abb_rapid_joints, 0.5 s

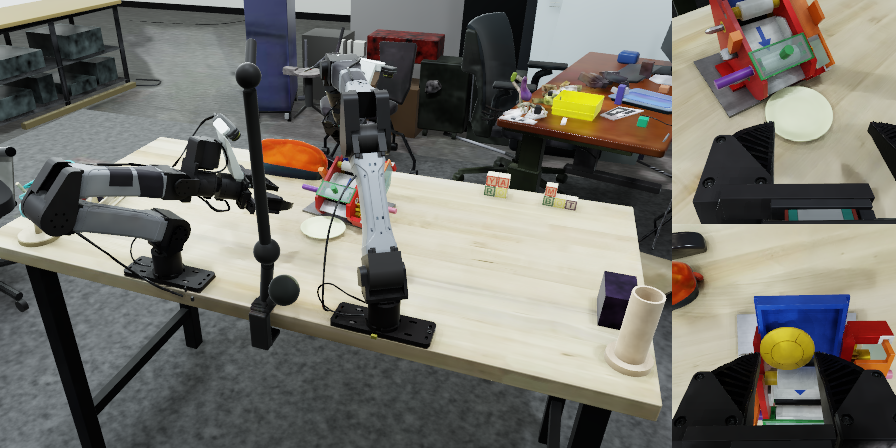R joints 32 129 135 -71 18 39, 482 -17 171, 50 -5 -87, -18 -98 -4, 52. L joints -25 28 9 -1 19 6, 228 78 131, 68 -66 -32, -70 -72 2, 93. Camera -879 -484 740, 81 31 -49, 36 -93 0
T_ROB_R: MoveAbsJ [31.7,129.5,135.3,-71.2,17.9,38.9], vmax, fine, tool0;
T_ROB_R: g_MoveTo 51.7;
T_ROB_L: MoveAbsJ [-24.6,28.0,9.3,-0.7,19.5,6.1], vmax, fine, tool0;
T_ROB_L: g_MoveTo 92.8;

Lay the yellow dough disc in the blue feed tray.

T_ROB_R: MoveAbsJ [30.9,128.4,130.5,-68.2,19.6,37.3], vmax, fine, tool0;
T_ROB_R: g_MoveTo 50.1;
T_ROB_L: g_MoveTo 93.4;
